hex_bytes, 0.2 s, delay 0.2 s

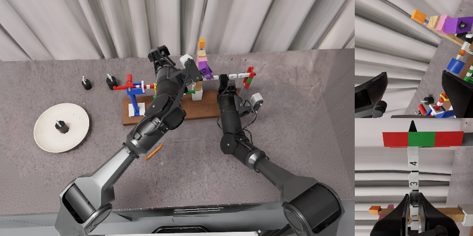R 148 663 472, -5 0 100, 0 100 0, 14. L -28 562 451, -1 41 91, 39 84 -37, 89. Camera 852, 0 89 45, 100 0 0

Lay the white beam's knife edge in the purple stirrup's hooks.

80A8047F8800800800FFF80080080080080080019A
